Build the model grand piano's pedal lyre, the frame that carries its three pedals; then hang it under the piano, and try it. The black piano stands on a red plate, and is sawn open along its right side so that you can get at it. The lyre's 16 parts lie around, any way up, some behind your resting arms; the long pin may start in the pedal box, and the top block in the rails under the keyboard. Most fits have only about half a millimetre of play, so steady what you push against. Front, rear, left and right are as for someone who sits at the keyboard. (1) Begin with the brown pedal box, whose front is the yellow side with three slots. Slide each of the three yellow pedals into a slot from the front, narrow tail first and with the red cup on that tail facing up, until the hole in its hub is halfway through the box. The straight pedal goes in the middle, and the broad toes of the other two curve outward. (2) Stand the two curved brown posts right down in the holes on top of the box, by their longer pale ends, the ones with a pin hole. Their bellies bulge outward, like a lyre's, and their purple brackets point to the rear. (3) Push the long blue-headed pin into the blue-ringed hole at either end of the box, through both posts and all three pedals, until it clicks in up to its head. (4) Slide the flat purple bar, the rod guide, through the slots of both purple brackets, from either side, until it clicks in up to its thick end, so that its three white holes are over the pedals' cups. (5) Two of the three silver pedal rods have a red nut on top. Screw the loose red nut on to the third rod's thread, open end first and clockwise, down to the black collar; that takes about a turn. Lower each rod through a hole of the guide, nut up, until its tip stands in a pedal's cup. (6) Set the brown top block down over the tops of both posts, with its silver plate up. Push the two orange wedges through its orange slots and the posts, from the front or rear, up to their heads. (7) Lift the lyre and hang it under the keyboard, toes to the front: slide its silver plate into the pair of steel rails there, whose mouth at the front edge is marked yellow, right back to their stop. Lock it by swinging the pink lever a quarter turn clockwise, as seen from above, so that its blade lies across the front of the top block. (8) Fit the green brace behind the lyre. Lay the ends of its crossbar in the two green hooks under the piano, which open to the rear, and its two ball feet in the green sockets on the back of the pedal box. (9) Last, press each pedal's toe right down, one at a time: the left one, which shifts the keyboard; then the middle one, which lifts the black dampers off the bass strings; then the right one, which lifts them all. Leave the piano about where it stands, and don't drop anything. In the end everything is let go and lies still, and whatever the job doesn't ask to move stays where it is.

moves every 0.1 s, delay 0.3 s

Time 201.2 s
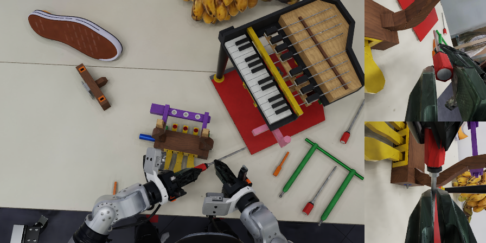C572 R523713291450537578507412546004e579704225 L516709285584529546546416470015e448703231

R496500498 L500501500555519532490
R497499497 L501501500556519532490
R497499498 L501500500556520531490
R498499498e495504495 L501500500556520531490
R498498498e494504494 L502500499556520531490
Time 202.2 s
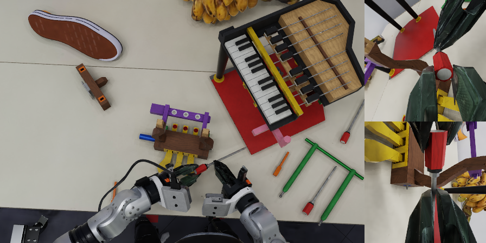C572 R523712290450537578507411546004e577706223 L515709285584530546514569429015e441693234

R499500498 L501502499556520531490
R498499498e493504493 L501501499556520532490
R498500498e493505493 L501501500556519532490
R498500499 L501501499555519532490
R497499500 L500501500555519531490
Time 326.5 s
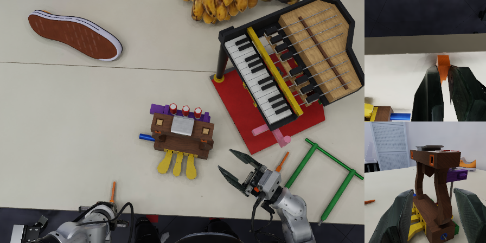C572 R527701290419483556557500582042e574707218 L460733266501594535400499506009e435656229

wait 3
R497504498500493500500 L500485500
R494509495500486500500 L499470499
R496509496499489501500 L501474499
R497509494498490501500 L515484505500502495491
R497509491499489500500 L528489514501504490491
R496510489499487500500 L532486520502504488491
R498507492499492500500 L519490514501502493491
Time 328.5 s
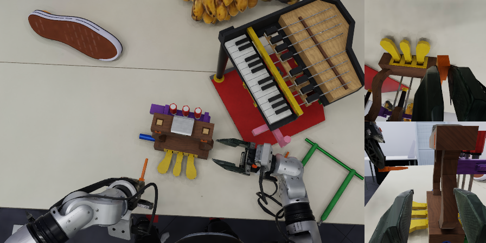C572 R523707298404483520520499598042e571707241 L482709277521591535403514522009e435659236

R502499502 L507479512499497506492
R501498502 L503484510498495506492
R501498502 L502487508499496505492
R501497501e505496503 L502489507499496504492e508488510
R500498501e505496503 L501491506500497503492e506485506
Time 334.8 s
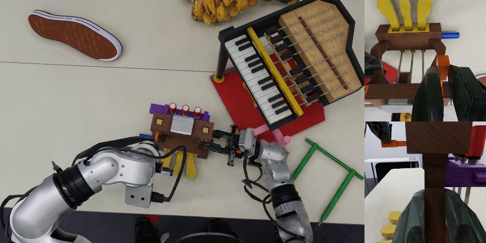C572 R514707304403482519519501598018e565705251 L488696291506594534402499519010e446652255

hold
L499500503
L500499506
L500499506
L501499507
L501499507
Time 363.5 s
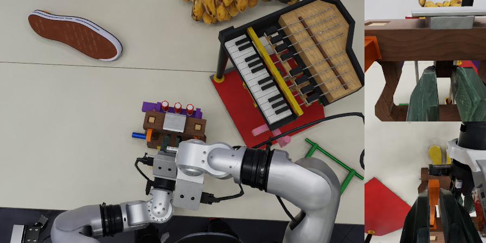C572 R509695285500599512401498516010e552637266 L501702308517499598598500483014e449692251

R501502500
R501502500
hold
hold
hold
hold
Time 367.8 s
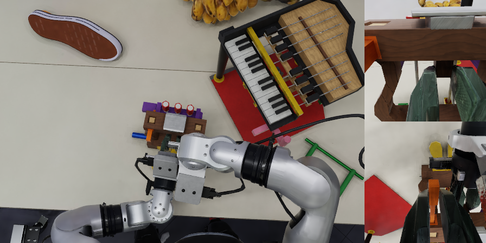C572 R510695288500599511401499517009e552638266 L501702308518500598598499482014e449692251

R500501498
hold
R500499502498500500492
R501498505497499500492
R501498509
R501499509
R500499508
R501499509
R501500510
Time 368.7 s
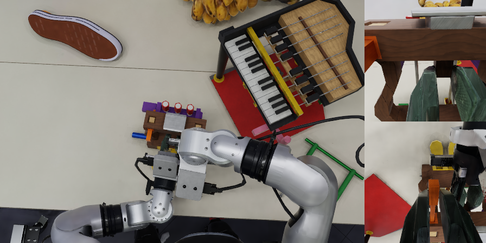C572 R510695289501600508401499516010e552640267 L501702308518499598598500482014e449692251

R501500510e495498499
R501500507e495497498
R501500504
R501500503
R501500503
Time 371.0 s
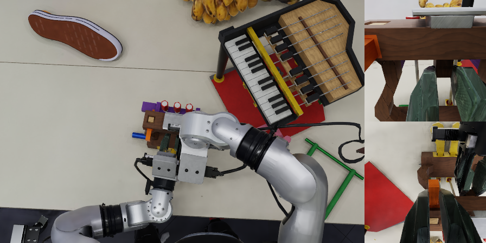C572 R511695297502600509401500515009e549641268 L500702308517498598598499483014e449693251

R501499505 L504500497
R501499505 L504500498
R501499503 L502500499499500501490
R501499501 L500500500498499501490
Re499493496
Re498494496
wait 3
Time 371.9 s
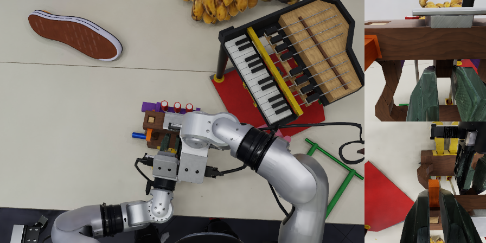C572 R511695297501599510401500516009e549641268 L501702308517499599599499483014e449692251

hold
R500499501501500500514
R500499501501500500508
hold
hold
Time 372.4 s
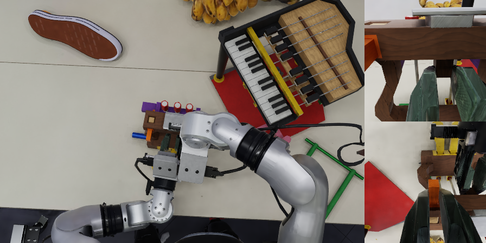C572 R511695297501599510401499516010e549640268 L501702308517499599599500483014e449692251

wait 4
R501485497
R502471495499500500500
R501459490496497508500
R498455487494495516500
R497453484493493521500
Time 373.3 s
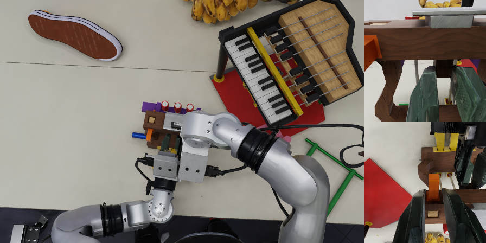C572 R512692298502599512401500516017e550639267 L501702308517499599599500483014e449692251

R495453483492491521500
R495470488494494514500
R495486494497496508500e502496497
R498498497498499502500
hold
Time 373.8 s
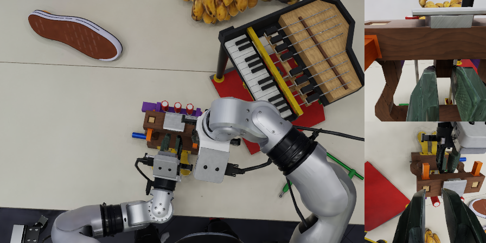C572 R512671292477597504403477509017e557635263 L501702308517499599599500483014e449692251

hold
hold
Re500501501
R498501499498501503500e502502502
R496502498496501505500e503505503
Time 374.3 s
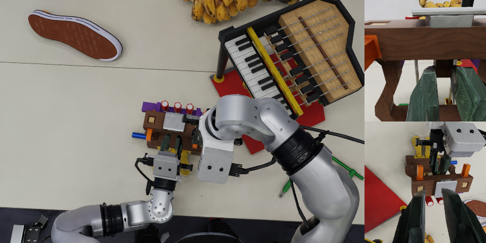C572 R512671292476597503403475509017e557634263 L501702308517499599599500483014e449692251

R494503496494501507500e505507504
R492503494491502509500e506510506
R491502493490503511500e509513507
R490500492488504513500e510515507
R490498492487505514500e512517507
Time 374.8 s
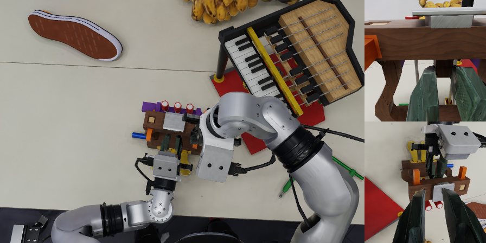C572 R511672291470595498405470512017e559637264 L501702308517499599599500483014e449692251

R491496492486506516500e513519506
R492493493485507518500e515521505
R494490495485508519500e516523504
R496488496484509519500e516524502
R501485498484510519500e518525500
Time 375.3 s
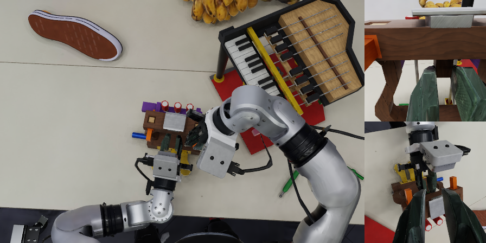C572 R508674289447583481417454532017e565646267 L501702308517499599599500483014e449692251

R505483501484512520500e519525497
R510482503484513520500e520526494
R514482505485515519500e521525491
R519482506485516518500e520525488
R524483507486517517500e520524485
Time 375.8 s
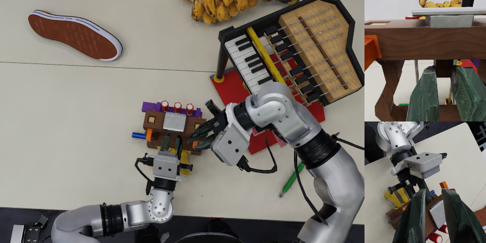C572 R509672290425561475438447558017e572657267 L501702308517499599599500483014e449692251

R528484507487517516500e520522483
R531486507488518514500e520520480
R534487506488518512500e519517478
R537489504489519511500e518515476
R538491502490519509500e517512474
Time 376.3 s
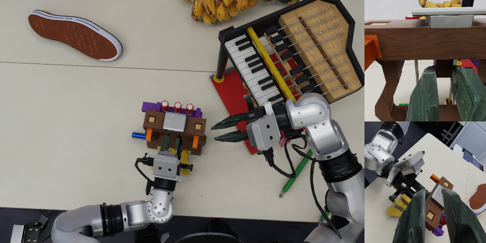C572 R520669295407534487472455585017e582669261 L501702308517499599599500483014e449692251

R538493499491518506500e516509473
R537492497492518504500e514505473
R535494494492517502500e513503473
R533495492493516501500e512500473
R530495490493516499500e510498474
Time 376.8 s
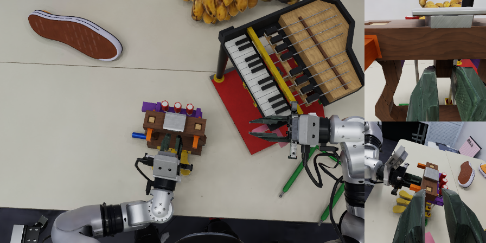C572 R538669298403521512507474596017e589676249 L501702308517499599599500483014e449692251

R527496489494515498500e509496475
R524496488494513496500e507494477
R521496488494511495500e506492480
R517496488495510495500e505491482
R514497488495509494500e504491483
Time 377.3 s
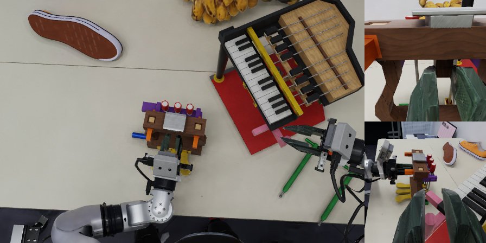C572 R554670295409523535533489594017e594676238 L501702308517499599599500483014e449692251

R511497489496508494500e503491485
R508497490496507494500e502490488
R506498491496506494500e502491490
R504498492497504494500e501492492
R503499493498503495500e501493494
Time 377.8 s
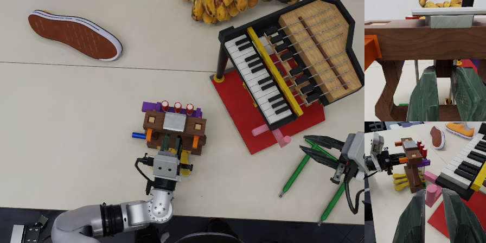C572 R562670291418534547549497587017e596673229 L501702308517499599599500483014e449692251

R501500495498502496500e501495495
R499500496499501496500e500496497
R498500497500499497500e500497499
R498501498
R498501498
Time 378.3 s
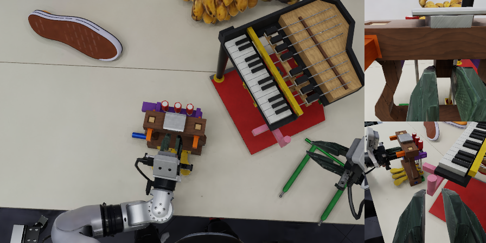C572 R565669289422538550554499584017e596671227 L501702308517499599599500483014e449692251

R498501499
hold
hold
hold
hold
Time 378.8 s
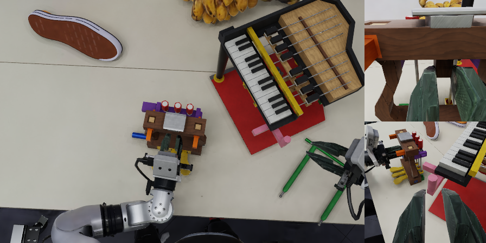C572 R564669288423540550554498584017e596670226 L501702308517499599599500483014e449692251

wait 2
L499489500
L499478499
L508479512501508499490
L517481526504515497490
L514484525505513496490
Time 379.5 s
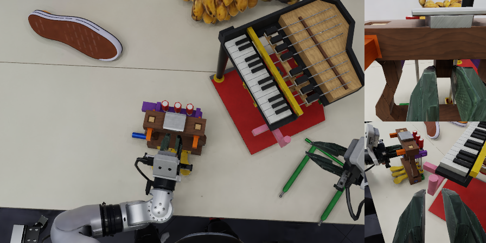C572 R564669288423540550553498585017e596670226 L500701308517501598598501483014e449692251

L514484518505514495490
L518483513505517495490
L521482512506521496490
L523482509506522496490
L522481507505522496490
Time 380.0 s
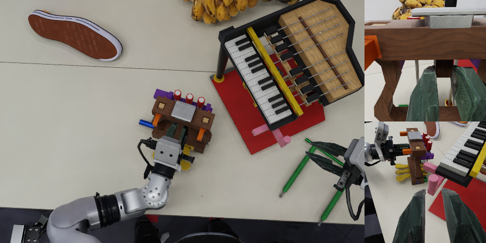C572 R564669288423540550553498585017e596670226 L506701314535504593593501464014e448688254

L522481505505522495490
L523481503505523495490e506501506
L523481502505523494490
L522481501505521495490
L518481501505518495490
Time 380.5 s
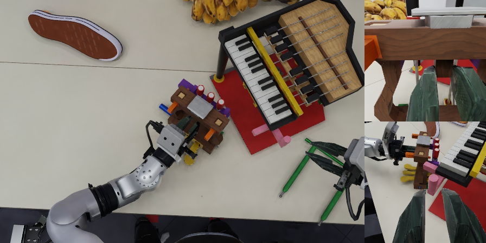C572 R564669288423540550553498585017e596670226 L515701316564503576577500436014e449686256

L514481502505514495490
L508481503505508496490
L507481502504507496490
L508480501504508496490
L510480501505509495490
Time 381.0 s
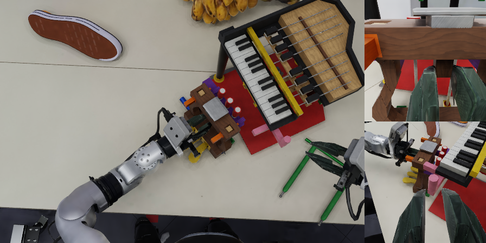C572 R564669288423540550553498585017e596670226 L524701315584502555555498416014e453687259

L511481501505509495490
L510481501505509495490
L506480502504506495490
L503480503504502495490
L502480503504500495490
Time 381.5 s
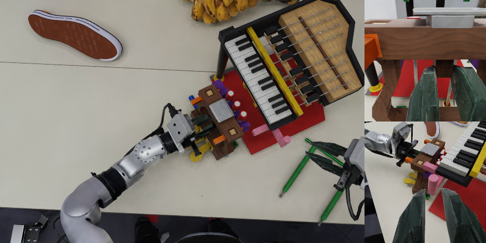C572 R564669288423540550553498585017e596670226 L527701314589501545545498411014e455687260

L503480503504500496490
L503480503504500496490
L502480503505501496490
L501482503505500495490
L500484503504500496490
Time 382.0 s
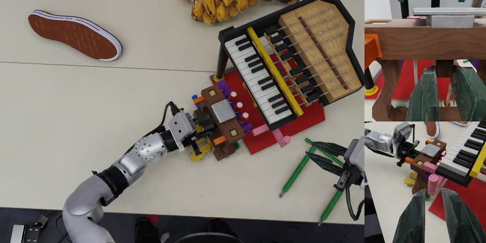C572 R564669288423540550553498585017e596670226 L528701313591501542542497409014e456687261

L500487504504499497490
L499493503
L499498501
hold
hold
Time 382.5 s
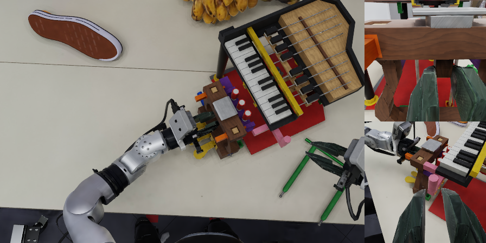C572 R564669288423540550553498585017e596670226 L528697314591497541541499409014e456687261

hold
L506499503
L511499506500499500490
L509500506
L507502505
L507502505
L509502505
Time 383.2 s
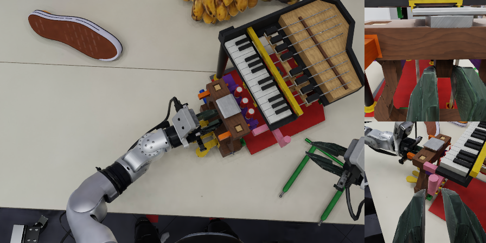C572 R564669288423540550553498585017e596670226 L531695315591495541541499409014e458687263

L507502504
L505501503
L505500503
L506499503
L507499503
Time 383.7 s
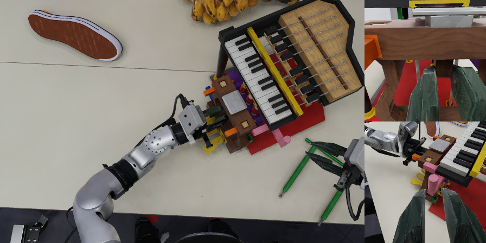C572 R564669288423540550553498585017e596670226 L533695317591495542542499409014e461687264

L504500502
L502500502
hold
hold
hold
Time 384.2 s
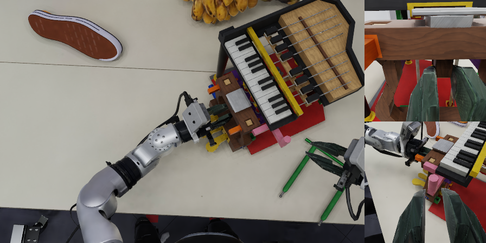C572 R564669288423540550553498585017e596670226 L535695318591496542542500409014e462686265

hold
hold
hold
hold
hold
L502501500499499500490
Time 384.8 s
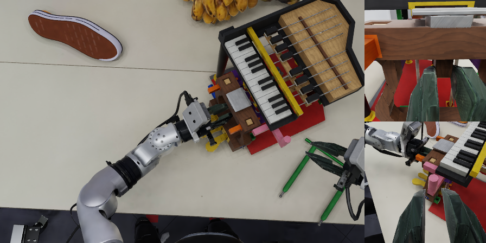C572 R564669288423540550553498585017e596670226 L536695318591496542542499409014e463686265

L504501501
L507501502
L508500502
L505501503
L505501503
L506500503
L506500503
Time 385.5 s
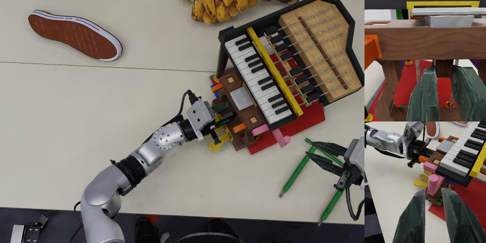C572 R564669288423540550553498585017e596670226 L538695319590497543543498410014e465687266

L503500502
hold
hold
hold
hold
